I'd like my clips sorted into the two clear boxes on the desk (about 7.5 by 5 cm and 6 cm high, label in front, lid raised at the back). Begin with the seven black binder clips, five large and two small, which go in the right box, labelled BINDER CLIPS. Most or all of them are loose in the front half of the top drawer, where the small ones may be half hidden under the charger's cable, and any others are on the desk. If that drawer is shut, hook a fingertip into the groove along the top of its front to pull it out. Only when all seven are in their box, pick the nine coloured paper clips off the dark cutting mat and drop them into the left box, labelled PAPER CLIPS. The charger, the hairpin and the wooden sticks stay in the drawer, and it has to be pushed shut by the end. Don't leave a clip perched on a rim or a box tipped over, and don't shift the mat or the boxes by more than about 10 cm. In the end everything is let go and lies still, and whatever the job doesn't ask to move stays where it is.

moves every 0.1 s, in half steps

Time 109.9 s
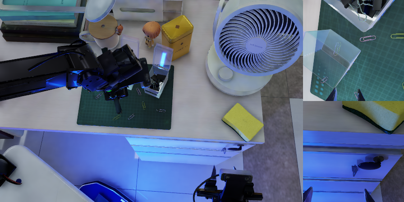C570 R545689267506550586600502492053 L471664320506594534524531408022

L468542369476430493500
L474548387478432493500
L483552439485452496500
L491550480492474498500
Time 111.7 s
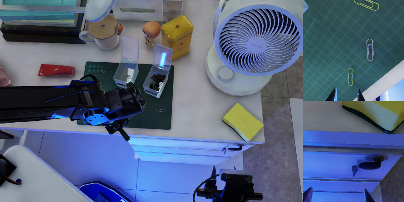C570 R545689267506550586600502492053 L466677303498597523557520420022

L498542504
L502534503
L507522503
L504516502
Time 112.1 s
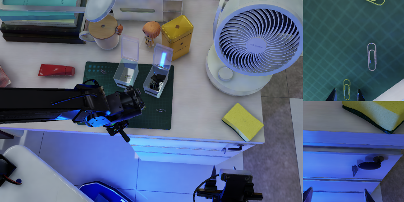C570 R545689267506550586600502492053 L466683303498597523558520421022

L504510502502502499478
L504510502502502499478
L499508506503502501492
L499508503500502500494
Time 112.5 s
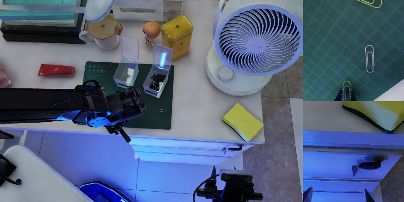C570 R545689267506550586600502492053 L466683303499597523557519420006

L499508503500502500494
L499508503500500500494
L499508503
L499508503
L499508503
L499508503
L499508503
L499508503
L499508503
L499508503
L499508503
L500482500
L499454496
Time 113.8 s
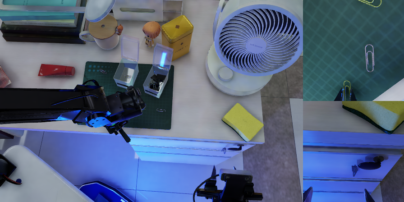C570 R545689267506550586600502492053 L466682303499597523557520420006

L504422531507522503494
L515402568514544503494
L517404607523564506494
L517412624530576511494
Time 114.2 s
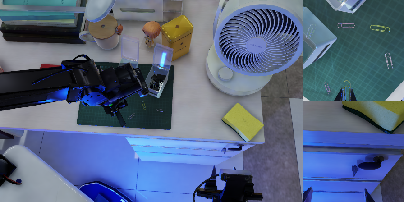C570 R545689267506550586600502492053 L470666316505595530533527410006

L519422627532580515494
L523432625531580517494
L517500581521554513494
L510558539509526506494
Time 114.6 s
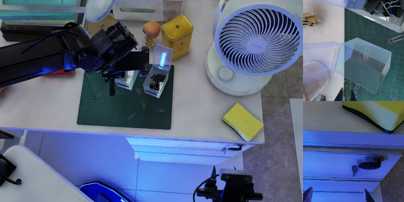C570 R545689267506550586600502492053 L473661336512591541495541409006

L509574513502510503494
L512554514
L511520512504502495494
L507502507
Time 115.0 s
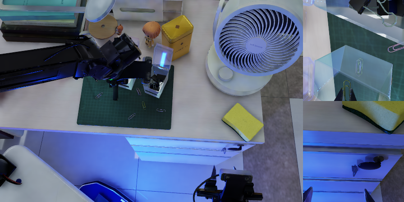C570 R545689267506550586600502492053 L473671337512591540492541409006

L507494503
L504494502
L504494502
L504494502
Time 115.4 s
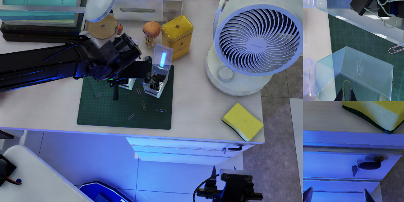C570 R545689267506550586600502492053 L473671337512591540492542409006

L504494502
L501494502
L501494502
L501494502
L501496502
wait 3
L502498499500500500514
L502498499500500500512
L497474492499494498512
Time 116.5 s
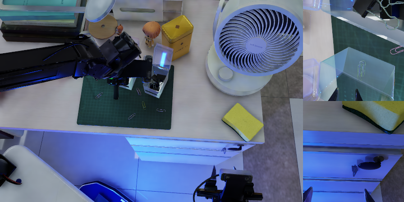C570 R545689267506550586600502492053 L474670338513590541492542410017

L494448487496490498505
L502442450487464492500
L507454411476438490500
L510494372473424492500
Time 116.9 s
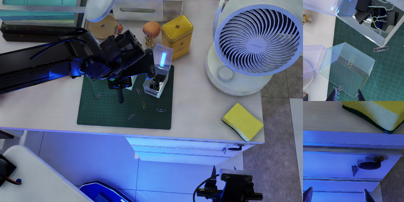C570 R545689267506550586600502492053 L476659327510593536517534408022

L510524360474416494500
L508564373476420497500
L507580393481424496500
L499578445487446499500
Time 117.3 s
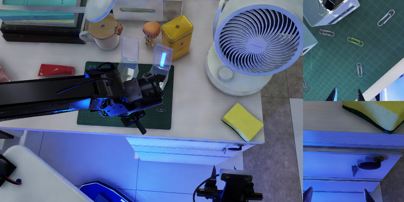C570 R545689267506550586600502492053 L479668304499597525557521421022

L497568485493470500500
L498538504500486500500
L498518504501494502500
L497508499
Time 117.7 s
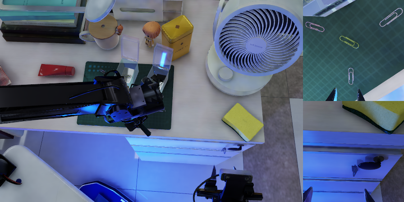C570 R545689267506550586600502492053 L479674304498597524564519426022

L494508499
L494508499
L494508499
L496506501
L496504501
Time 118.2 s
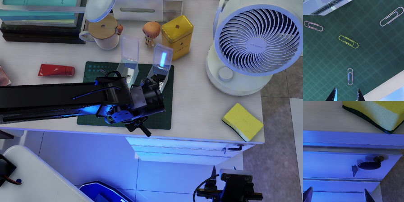C570 R545689267506550586600502492053 L479675304498597524564520426022

L496502501
hold
hold
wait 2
L499520503
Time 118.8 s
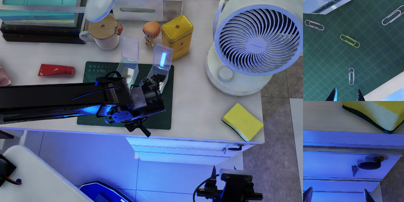C570 R545689267506550586600502492053 L478675304497597524564520426022

L498538504
L501540504
L505532504
L506522505
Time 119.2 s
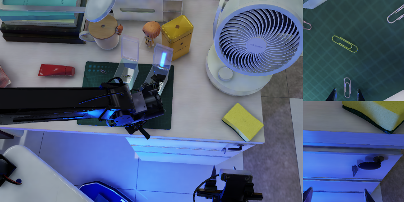C570 R545689267506550586600502492053 L478682303496597524564521426022

L505516504
L505510504499500498478
L505510504499500498478
L499508503500500500492
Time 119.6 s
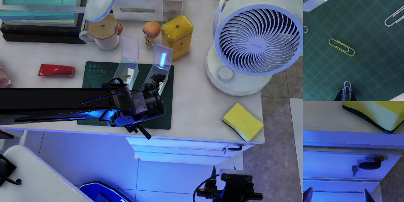C570 R545689267506550586600502492053 L478683304497597524565520426006

L499508503498500501494
L499508503498500501494
L499508503500500500494
L499508503
L499506503
L499506503
L499508503
L499508503
L499506503
L499506503
L499506503
L499506503
L498486501500504500494
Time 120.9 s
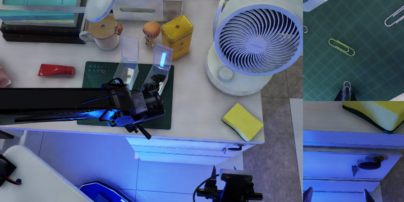C570 R545689267506550586600502492053 L478683304497597524564520426006

L499464498500506500494
L496430515506526501494
L499398530510544500494
L495388564516556501494
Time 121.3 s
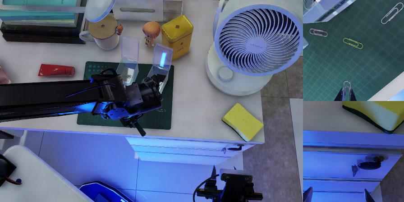C570 R545689267506550586600502492053 L478671308500596527550523417006

L485394585516558506494
L479412607520562508494
L480426616521566510494
L487466601521566510494
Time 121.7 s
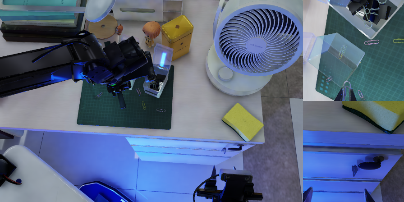C570 R545689267506550586600502492053 L473658328506593536516534407006

L494496584523562509494
L504532548515542504494
L513550525509524499494
L516546513505510497494
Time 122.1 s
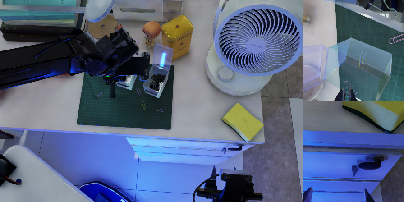C570 R545689267506550586600502492053 L472667337510591540493541409006

L517540510502506496494
L513514508503502493494
L511498505501502494494
L510490500501502494494
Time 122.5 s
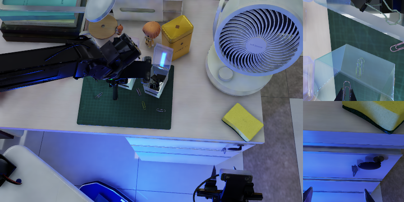C570 R545689267506550586600502492053 L473671338511591541492542409006

L510488500
L510488500
L509490499
L509490499
L507490500
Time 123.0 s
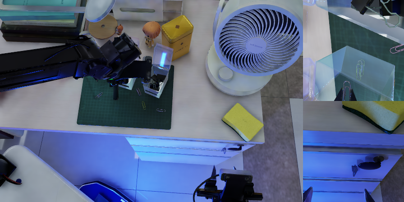C570 R545689267506550586600502492053 L473671338512591541492542409006

L503492501
L502496499
hold
hold
hold
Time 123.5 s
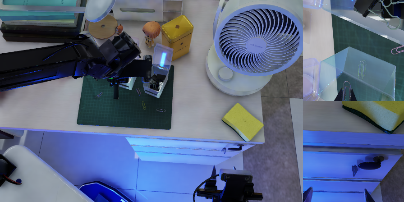C570 R545689267506550586600502492053 L474670338513590541493542410006

L500500500500500500514
L500500500500500500512
L497476495500500500512
L496454491498500501505
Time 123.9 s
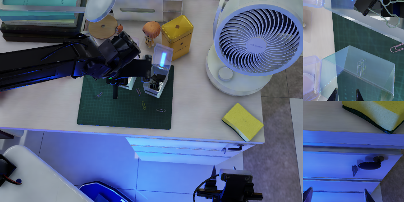C570 R545689267506550586600502492053 L473668338513590541492542410020

L504446453493504500500
L511456417486506500500
L532482388481508501500
L550500381482506502500
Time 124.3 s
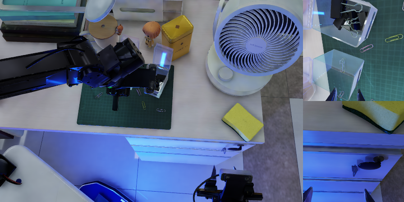C570 R545689267506550586600502492053 L477660325516592535488537408022

L579524403484504501500
L600544427485502503500
L589560453488500503500
L571562466488502503500
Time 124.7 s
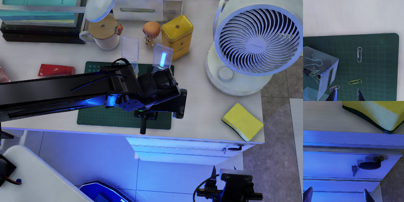C570 R545689267506550586600502492053 L497667308518595525484528405022

L538556484492500503500
L513552498
L502530503
L499518503
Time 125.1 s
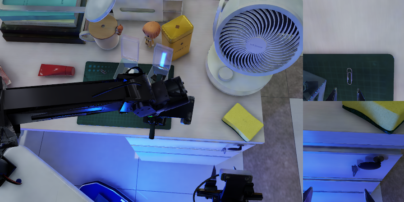C570 R545689267506550586600502492053 L501674307517596523483526405022

L498508504
L497508502
L497506502
L497506502
L497506502
L498504501
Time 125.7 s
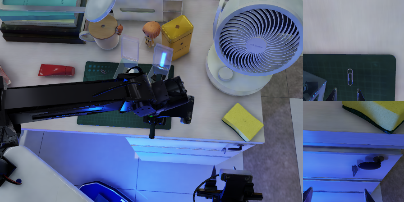C570 R545689267506550586600502492053 L500675308517596523484526405022

hold
hold
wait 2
L502516506
L502534511499502498500
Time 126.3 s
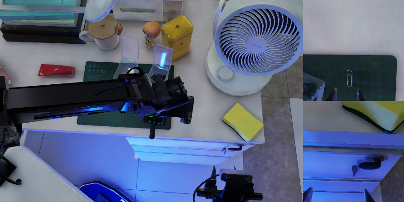C570 R545689267506550586600502492053 L500676308517596523484526405022

L501540509
L502536503
L504524499
L506516498
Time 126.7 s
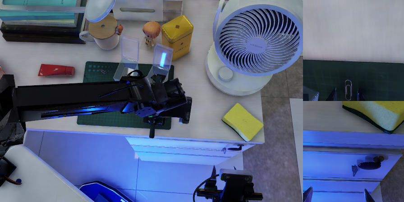C570 R545689267506550586600502492053 L500682309517596523485526405022

L504510499500502500478
L503512498500502500478
L501508497500502500492
L501508497500502500495
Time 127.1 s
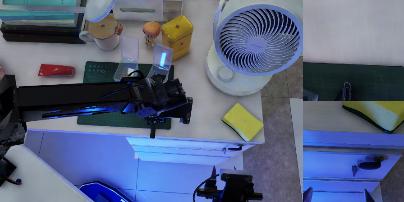C570 R545689267506550586600502492053 L501683309517596523484526405006

L499508498498502501495
L499508498498502501495
L501508497
L501508497
L499506498
L500506500
L499506498
L501506497
L501506497
L499506498
L499506498
L501506497
L498482497500498500495
L495458493
